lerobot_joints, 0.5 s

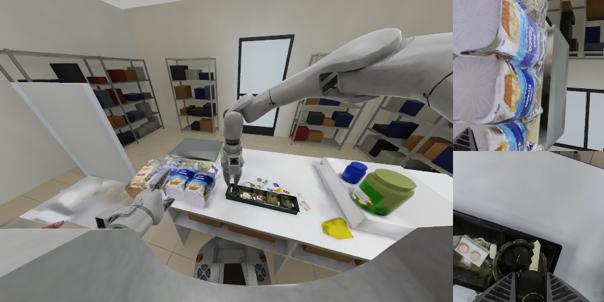R joints 24 -13 -126 -84 7 29 57, 223 1 81, 0 0 -100, -5 100 0, 25. L joints 153 -18 -12 -163 -97 21 25, 121 251 187, 93 -1 -36, 36 1 93, 119. Base. Camera -227 25 568, 84 0 -54, 0 -100 -1
{"right_j1.pos": 24.3, "right_j2.pos": -13.3, "right_j3.pos": -126.4, "right_j4.pos": -84.5, "right_j5.pos": 6.7, "right_j6.pos": 29.3, "right_j7.pos": 57.5, "right_grip.pos": 21, "left_j1.pos": 153.1, "left_j2.pos": -18.1, "left_j3.pos": -12.1, "left_j4.pos": -163.5, "left_j5.pos": -97.4, "left_j6.pos": 21.2, "left_j7.pos": 25.2, "left_grip.pos": 99, "forward.pos": 0.0, "left.pos": 0.0, "turn_left.pos": 0.0}

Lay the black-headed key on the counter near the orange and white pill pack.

{"right_j1.pos": 26.7, "right_j2.pos": -19.7, "right_j3.pos": -128.6, "right_j4.pos": -89.7, "right_j5.pos": 3.0, "right_j6.pos": 32.0, "right_j7.pos": 55.2, "right_grip.pos": 17, "left_j1.pos": 153.1, "left_j2.pos": -18.1, "left_j3.pos": -12.1, "left_j4.pos": -163.5, "left_j5.pos": -97.4, "left_j6.pos": 21.2, "left_j7.pos": 25.2, "left_grip.pos": 99, "forward.pos": 0.0, "left.pos": -0.1, "turn_left.pos": 0.0}
